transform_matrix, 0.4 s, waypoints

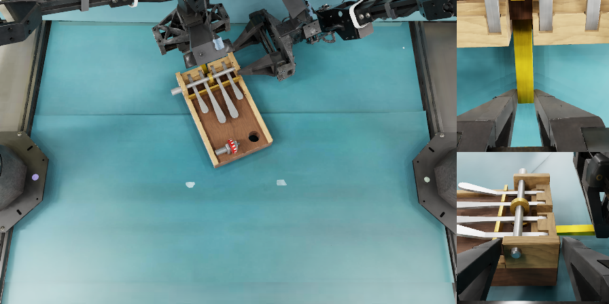R 256 -16 51, -39 91 -13, 92 39 -2, 45. L 297 76 24, -2 0 -100, -40 92 0, 12. Camera -134 -1 685, 28 1 -96, 1 -100 0
right matrix: -0.035 0.919 -0.393 0.256 0.122 0.394 0.911 -0.016 0.992 -0.016 -0.126 0.051; gripper: 0.045
left matrix: -0.916 -0.400 -0.016 0.297 -0.400 0.917 -0.003 0.076 0.016 0.003 -1.000 0.024; gripper: 0.012

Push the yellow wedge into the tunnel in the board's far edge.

right matrix: -0.035 0.923 -0.382 0.257 0.122 0.383 0.915 -0.016 0.992 -0.015 -0.126 0.051; gripper: 0.001
left matrix: -0.915 -0.402 -0.022 0.282 -0.402 0.916 0.006 0.069 0.017 0.015 -1.000 0.025; gripper: 0.000
